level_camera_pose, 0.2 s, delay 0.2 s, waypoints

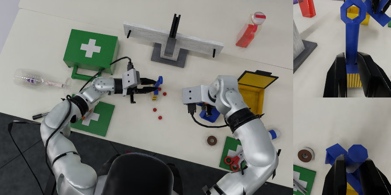R 177 849 199, -14 99 -7, 0 7 100, 14. L 24 865 268, 97 22 8, 9 -4 -100, 13. Camera 940, 0 97 26, 100 0 0
R544712300486599493500507600014 L506716317597522508509496400013

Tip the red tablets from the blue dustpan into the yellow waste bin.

R544710301477597497518507598000 L506716317597522507508497400000
